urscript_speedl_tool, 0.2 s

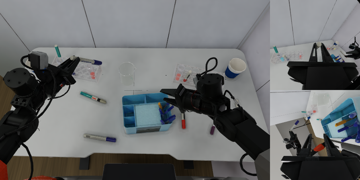R 98 622 291, -74 49 46, 36 87 -34, 36. L -197 514 369, 50 5 87, 84 -28 -47, 13. Camera 853, -1 89 45, 100 1 0

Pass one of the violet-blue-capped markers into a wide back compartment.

speedl(in_tool([0.013, -0.041, 0.018, 0.13, -0.21, 0.37]), a=5) # right
rq_move(164) # right
speedl(in_tool([-0.015, 0.138, -0.009, -0.36, 0.23, -0.13]), a=5) # left
rq_move(255) # left
